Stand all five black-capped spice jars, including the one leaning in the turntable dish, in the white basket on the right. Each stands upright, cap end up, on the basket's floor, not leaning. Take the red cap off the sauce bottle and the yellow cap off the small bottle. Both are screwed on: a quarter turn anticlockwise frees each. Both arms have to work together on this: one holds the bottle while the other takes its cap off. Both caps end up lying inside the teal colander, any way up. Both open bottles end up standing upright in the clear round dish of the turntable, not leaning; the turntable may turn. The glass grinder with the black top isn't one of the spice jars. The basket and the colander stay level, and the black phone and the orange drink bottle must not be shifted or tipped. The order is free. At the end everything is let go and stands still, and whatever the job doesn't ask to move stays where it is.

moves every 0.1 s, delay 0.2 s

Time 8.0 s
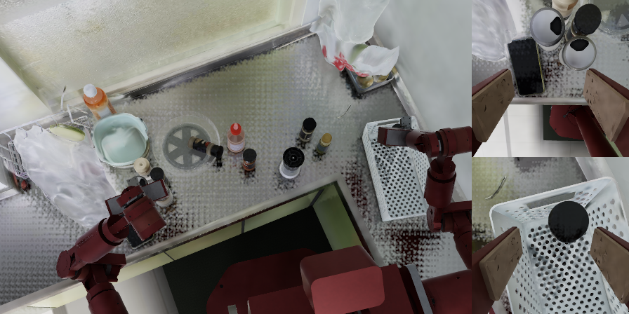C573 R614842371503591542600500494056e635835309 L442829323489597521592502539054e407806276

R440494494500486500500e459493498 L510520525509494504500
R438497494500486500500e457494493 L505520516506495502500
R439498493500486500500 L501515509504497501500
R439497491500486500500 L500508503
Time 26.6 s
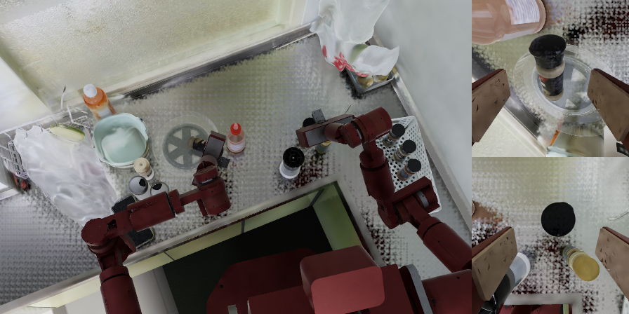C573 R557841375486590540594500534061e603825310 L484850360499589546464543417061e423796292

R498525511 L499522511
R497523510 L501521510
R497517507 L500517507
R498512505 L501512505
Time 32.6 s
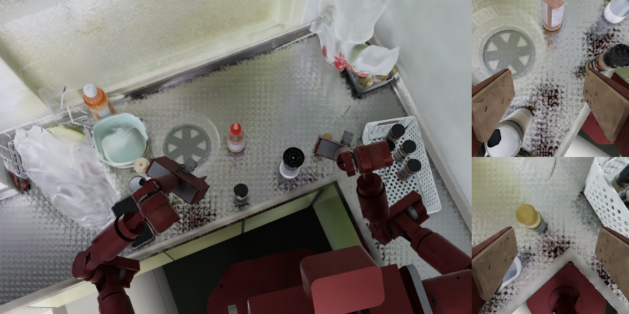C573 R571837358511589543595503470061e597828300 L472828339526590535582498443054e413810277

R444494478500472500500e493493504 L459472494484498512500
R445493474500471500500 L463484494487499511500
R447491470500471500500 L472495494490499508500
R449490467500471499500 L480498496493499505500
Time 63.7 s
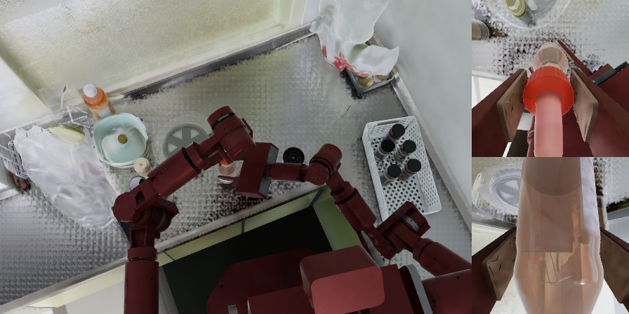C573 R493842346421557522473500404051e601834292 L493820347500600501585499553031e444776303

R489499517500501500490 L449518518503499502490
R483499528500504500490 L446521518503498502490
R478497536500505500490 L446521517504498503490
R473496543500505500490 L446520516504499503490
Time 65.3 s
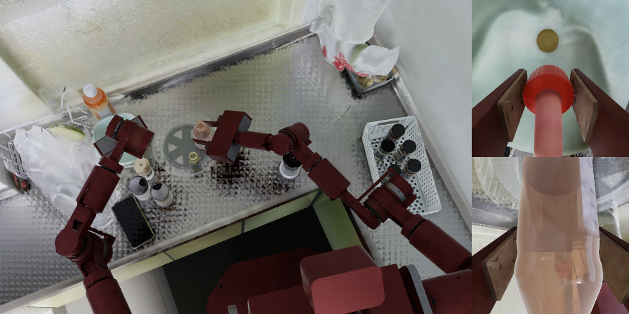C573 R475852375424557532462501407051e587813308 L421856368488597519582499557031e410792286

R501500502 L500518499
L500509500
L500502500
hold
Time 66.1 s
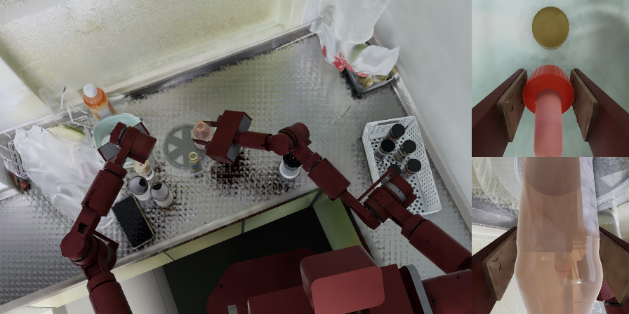C573 R475852375424557532462500407054e587813308 L421866367488597519582500557033e411797285

hold
hold
hold
R507495497 L500491500
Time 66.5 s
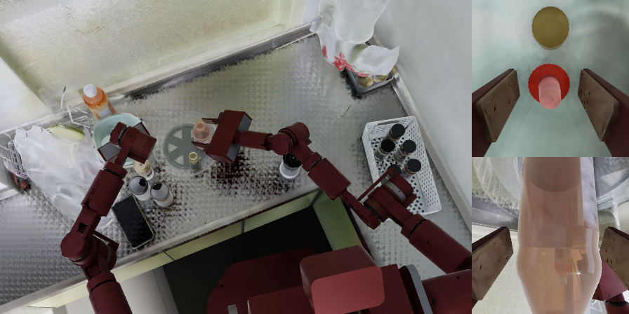C573 R475852375424557532462500408068e587813308 L421866367488597519582500557046e411797285

R514490494 L500483500
R521483492 L499473500
R528481490 L500465500
R526480490 L498462495
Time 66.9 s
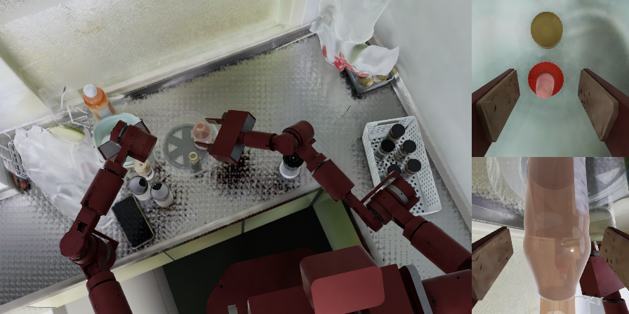C573 R478848374423556531462500408068e590817307 L421861367488598518583500556046e411795285

R524483490 L495460489
R518488494 L494466488
R513492496 L495472488
R507496498 L497481490
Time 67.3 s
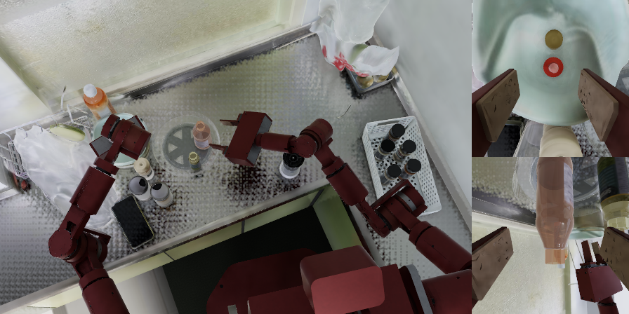C573 R489840370424556531462500407068e596824304 L420845364488597518583500556046e406789285

L498487493
L499494497
hold
hold
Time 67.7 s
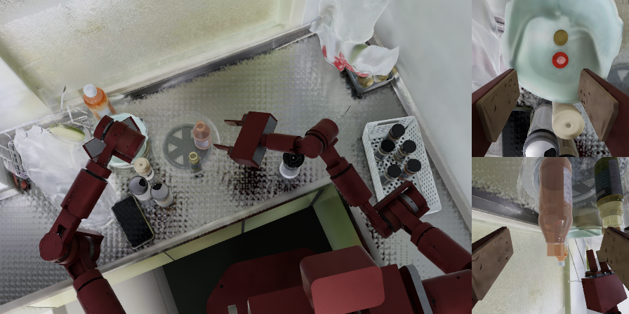C573 R491838369424556531462500407068e598826304 L419838361487598518583500556046e403786284

hold
hold
hold
hold
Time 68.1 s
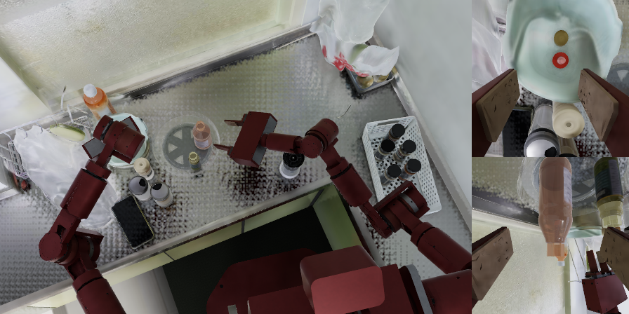C573 R491838369424556531462500407068e598826304 L419838361487597518583500556046e403786284

hold
hold
hold
hold
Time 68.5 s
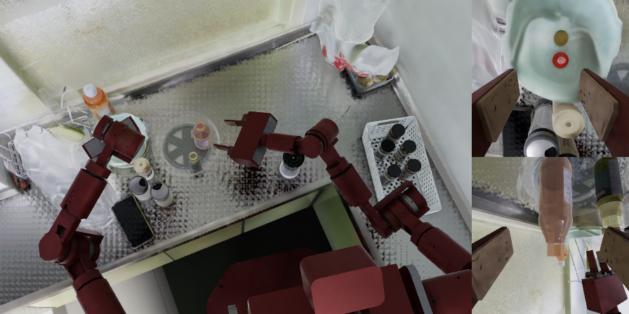C573 R491838369424556531462500407068e598826304 L419838361487597518583500556046e403786284

hold
hold
hold
hold
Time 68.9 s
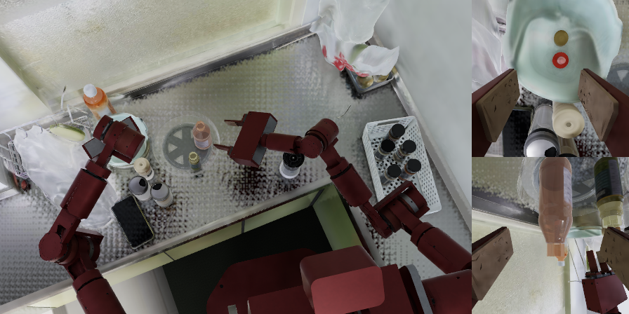C573 R491838369424556531462500407068e598826304 L419838361487597518583500556046e403786284

done
